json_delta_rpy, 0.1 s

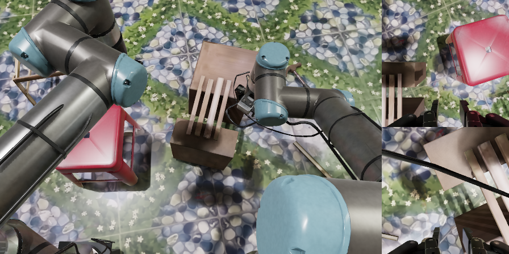R 519 -207 306, 0 0 -100, 61 79 0, 37. L 503 178 523, 0 1 -100, 22 98 1, 34. Camera 124 -25 1156, 36 2 -93, 3 -100 -1

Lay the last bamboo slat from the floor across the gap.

{"right": {"position": {"x": -0.4, "y": -24.2, "z": -17.1}, "rotation": {"roll": 0.0, "pitch": -0.1, "yaw": -5.2}}}
